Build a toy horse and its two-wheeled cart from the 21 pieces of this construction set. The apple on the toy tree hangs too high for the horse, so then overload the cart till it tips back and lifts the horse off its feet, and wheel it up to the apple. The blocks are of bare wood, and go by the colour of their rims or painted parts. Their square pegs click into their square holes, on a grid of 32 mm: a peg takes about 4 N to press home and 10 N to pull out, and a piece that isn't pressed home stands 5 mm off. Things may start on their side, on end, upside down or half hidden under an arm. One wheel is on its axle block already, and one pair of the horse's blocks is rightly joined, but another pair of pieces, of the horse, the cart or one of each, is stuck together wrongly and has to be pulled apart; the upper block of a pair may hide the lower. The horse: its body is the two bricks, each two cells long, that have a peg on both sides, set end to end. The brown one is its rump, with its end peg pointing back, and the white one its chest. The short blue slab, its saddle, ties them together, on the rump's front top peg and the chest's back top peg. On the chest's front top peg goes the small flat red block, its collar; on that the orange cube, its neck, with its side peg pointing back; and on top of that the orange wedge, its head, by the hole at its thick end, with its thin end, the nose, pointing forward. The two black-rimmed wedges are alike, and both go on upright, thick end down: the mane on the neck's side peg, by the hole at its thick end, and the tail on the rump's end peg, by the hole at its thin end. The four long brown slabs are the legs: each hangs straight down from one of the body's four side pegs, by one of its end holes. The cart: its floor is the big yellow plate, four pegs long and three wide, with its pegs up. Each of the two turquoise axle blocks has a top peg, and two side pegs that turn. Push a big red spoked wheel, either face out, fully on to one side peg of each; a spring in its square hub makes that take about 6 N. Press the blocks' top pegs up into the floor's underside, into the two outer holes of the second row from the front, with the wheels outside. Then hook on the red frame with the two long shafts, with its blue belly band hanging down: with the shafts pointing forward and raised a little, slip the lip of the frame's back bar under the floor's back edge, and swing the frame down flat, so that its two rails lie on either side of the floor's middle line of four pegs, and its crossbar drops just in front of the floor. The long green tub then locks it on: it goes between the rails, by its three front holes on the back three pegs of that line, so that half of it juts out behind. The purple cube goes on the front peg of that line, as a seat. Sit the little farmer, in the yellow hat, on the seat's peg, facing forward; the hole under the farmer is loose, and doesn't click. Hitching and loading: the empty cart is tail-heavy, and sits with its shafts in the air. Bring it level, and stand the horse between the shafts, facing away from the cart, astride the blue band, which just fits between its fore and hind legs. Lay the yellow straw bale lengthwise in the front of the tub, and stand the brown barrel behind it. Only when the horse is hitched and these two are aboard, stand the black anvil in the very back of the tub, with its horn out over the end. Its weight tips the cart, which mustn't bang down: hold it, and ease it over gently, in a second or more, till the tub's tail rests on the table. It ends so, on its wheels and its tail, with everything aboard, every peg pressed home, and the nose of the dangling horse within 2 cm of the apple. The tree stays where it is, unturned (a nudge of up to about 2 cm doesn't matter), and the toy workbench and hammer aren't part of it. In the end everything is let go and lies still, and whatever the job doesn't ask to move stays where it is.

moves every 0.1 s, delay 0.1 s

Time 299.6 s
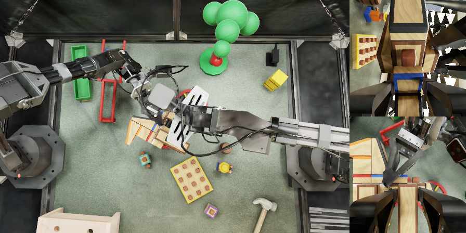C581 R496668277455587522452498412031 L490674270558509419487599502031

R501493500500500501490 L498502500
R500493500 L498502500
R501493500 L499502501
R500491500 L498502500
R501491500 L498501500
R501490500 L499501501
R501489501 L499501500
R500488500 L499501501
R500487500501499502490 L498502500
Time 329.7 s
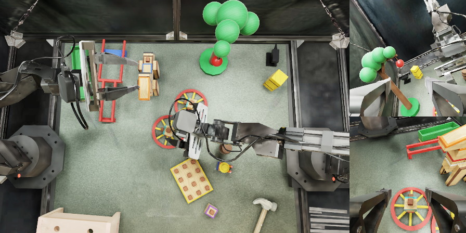C581 R493686269417554514481496402053 L478630300599508507498448586044

R503535505506500508500 L485431547512489487500
R503533502503501504500 L484429546511488486500
R504522501 L484425542511489485500
R504511500 L483424540510489484500
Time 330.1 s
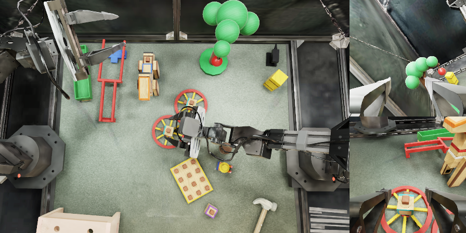C581 R492697270413546517481500402053 L472608316598492521479438576044

R504504500 L484423538508489482500
R504502500 L486423535507489481500
R504502500 L492428531505491479500
R504503499 L498432526503492478500
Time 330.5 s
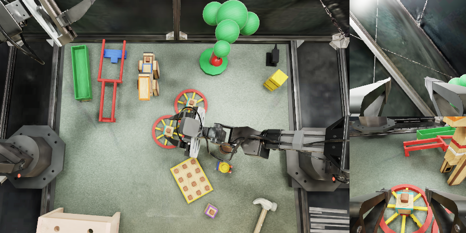C581 R492697271413546517480500402053 L467587326591473530459438567044

R503501500 L508461515500496484500
R502501499 L519487502498500490500
L518498497498502495500
L512499498498502497500
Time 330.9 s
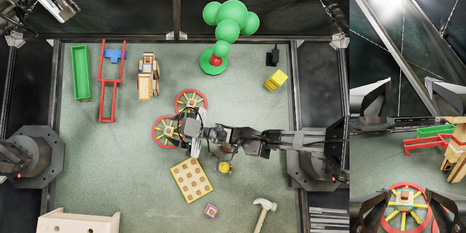C581 R493698270413547517480500402053 L470576331584458535446445563044

L505498500
L504498500
L504498499
L504498500
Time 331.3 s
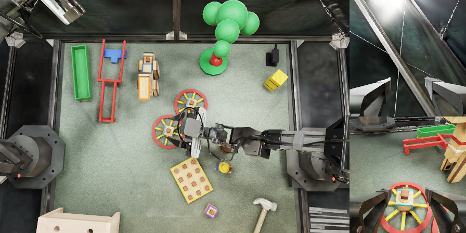C581 R493698270413547517480500402053 L470576331583457535445446564044

L504498499
L503497499
L501496499
L500497499
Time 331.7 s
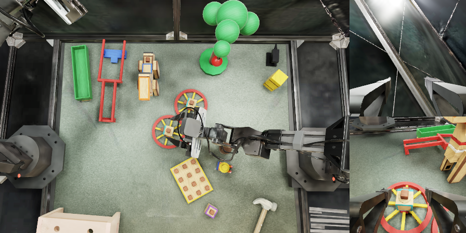C581 R493698270413547517480500402053 L471576331583457535446446564044

L500497499
hold
hold
hold
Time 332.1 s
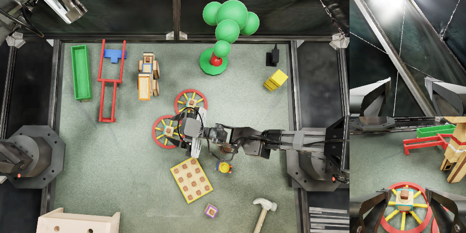C581 R493698270413547517480500402053 L471576331583457534446446564044

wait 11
R500505499500502500500
R500508497500504500500
R501514496499504499500
R501518495
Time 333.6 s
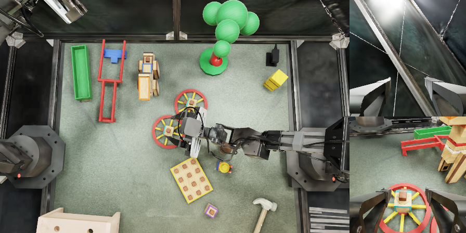C581 R493698271414546521477500403053 L471576331583457534446446564044

R501520496
R502520498
R501515497
R502514497
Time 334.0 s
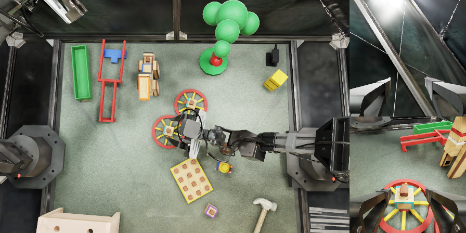C581 R493702271414546521476500403053 L471576331583457534446446564044

R501514497
R501515497
R501514497
R501514497
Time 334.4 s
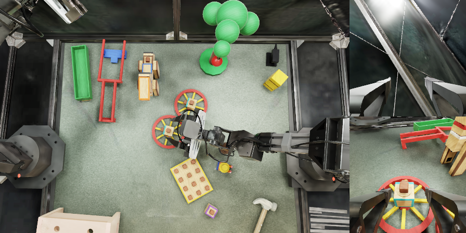C581 R493705271414546521476500403053 L471576331583457534446446564044

R501510497
R501507497
R501506497
R501506497
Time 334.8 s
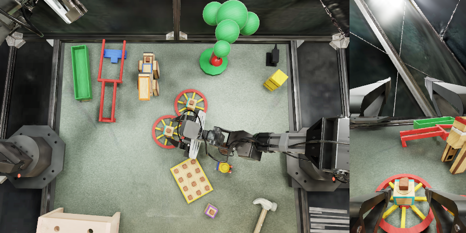C581 R493706271414546521476500403053 L471576331583457534446446564044

R501506497
R500505497
R500502499
hold
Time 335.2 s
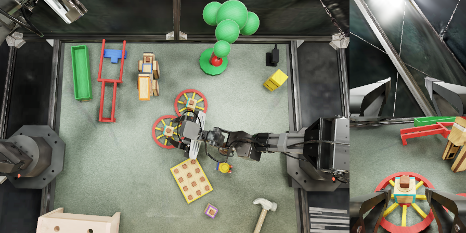C581 R493707270414547521476500403053 L471576331583457534446446564044

hold
hold
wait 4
R500500500500500500460
R500500500500500500460
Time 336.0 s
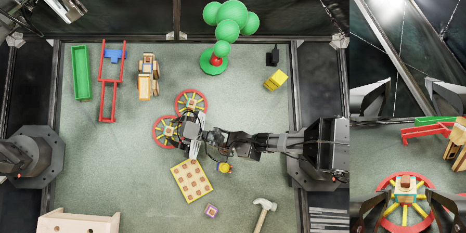C581 R493707270414547521476500403046 L471575331583457534446446564044

R500500500500500500460
R500500500500500500470
R500500501500500500470
R500500500500500500470
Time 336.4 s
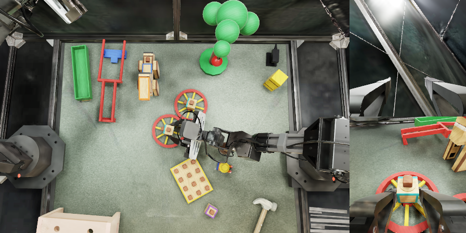C581 R493707270414547521476500403031 L471575331583457534446446564044

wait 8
R500492500
R499482500
R499464500500500502490
R498448500501499504490
R499432501502498508490
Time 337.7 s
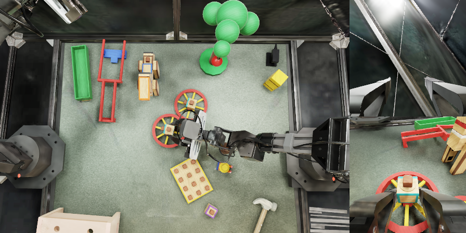C581 R493700270414547520477500403031 L471575331583457534446446564044

R502423502502499510490
R505419505503500513490
R507419507503500514490
R510421510504500515490
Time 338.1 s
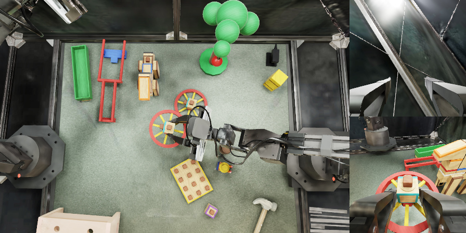C581 R495674269408534520479500402031 L471575331583457534446446564044

R512420512504501516490
R515420514505502517490 L507512489499504504477
R517421515505503517490 L513523477499508507477
R520422517505504518490 L521540464497513510487
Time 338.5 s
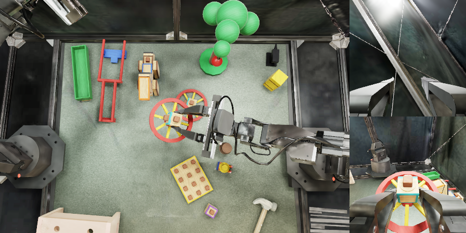C581 R499650272404518522478501402031 L472577330585459533448445566029

R521422518506505518490 L527553455496517513500
R522422519506505519490 L529560452495518514500
R522419520506506520490 L528562451495519515500
R523418524507507521490 L527561450494519515500
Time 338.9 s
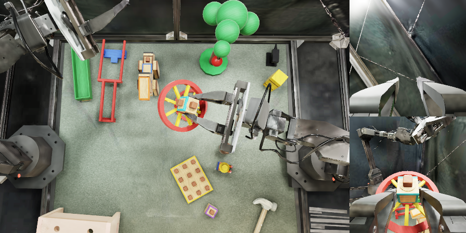C581 R508623278404494527472503404031 L482596313596475514473442577023

R524418525507508521490 L526562449494520516500
R525420529507509520490 L526566449493520517500
R525421531507510520490 L525566448493521517500
R526423537506512520490 L523565447492521517500
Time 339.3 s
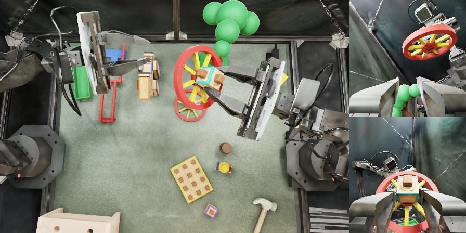C581 R516598286411470535463504407031 L491616295599494492503446584023

R525426540506513520490 L520564447492521518500
R523430548505515519490 L519565445493521519500
R521437555505516518490 L517565445493521520500
R516450563503516515490 L516565444494521520500
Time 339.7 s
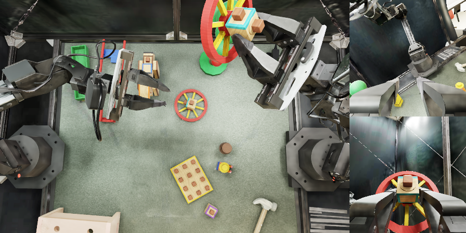C581 R523578298424452544450500414031 L497634280595511470531456584023

R513460568502516513490 L515562444495522520500
R509475561500513509490 L514559446496521520500
R507484551500510506490 L514559448497520520500
R504491530499505504490 L514560449499520519500
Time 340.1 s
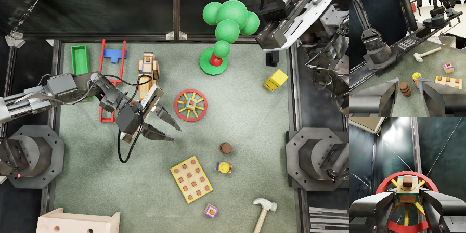C581 R527568321440442556435494424031 L502659258576533445564476573023

R503492515500502503490 L514561450500519519500
R502492505 L514561453501518518500
R501492503 L515561454502517517500
R501492502 L514560460503514514500
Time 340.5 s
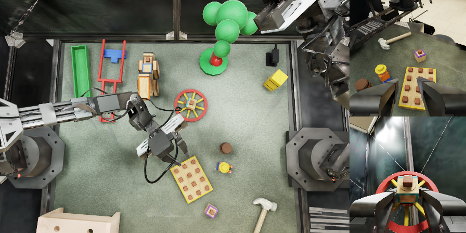C581 R527567324442442557434492425031 L507682242553549431581493558023

R501493502 L513559464504512512500
R501495502 L508547477503508507500
R501497502 L504538488502504503500
R501499502 L502519496
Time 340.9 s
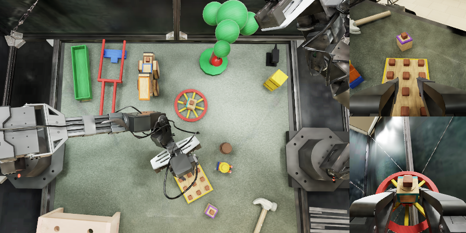C581 R528566325443441557434492425031 L510700232539556427587502549023

L502506499
L502498500
L502496499
L501496499
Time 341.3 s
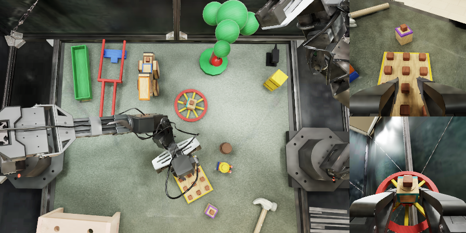C581 R528566325443441557434492425031 L510703233539557428587502549023

L501496499
L500497500
L501497500
L501497499
L500497499
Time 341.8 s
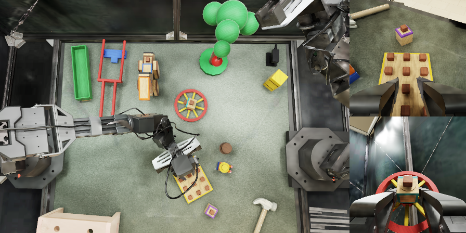C581 R528566325443441557434492425031 L511703233540556428587501549023

L500497500
L500497500
L500498500
L500498500
L500498500
L500498499
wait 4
L501502501
L503504503
L503504503
L502505503
